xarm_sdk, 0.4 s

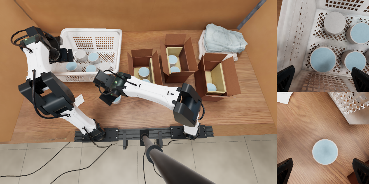R 212 174 127, 21 32 -92, 81 -59 -3, 90. L 411 440 162, 39 5 -92, 9 -100 -1, 90. Camera -27 33 790, 34 -1 -94, -3 -100 0
right.set_servo_cartesian([211.6, 173.7, 127.4, -178.3, -22.6, 53.2])
right.set_gripper_position(842)
left.set_servo_cartesian([411.3, 439.5, 162.4, -179.3, -22.8, 4.9])
left.set_gripper_position(838)

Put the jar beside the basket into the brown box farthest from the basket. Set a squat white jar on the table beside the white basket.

right.set_servo_cartesian([214.3, 170.4, 115.0, -180.3, -21.7, 53.4])
right.set_gripper_position(844)
left.set_servo_cartesian([409.6, 442.8, 161.4, -178.8, -22.5, 5.3])
left.set_gripper_position(850)
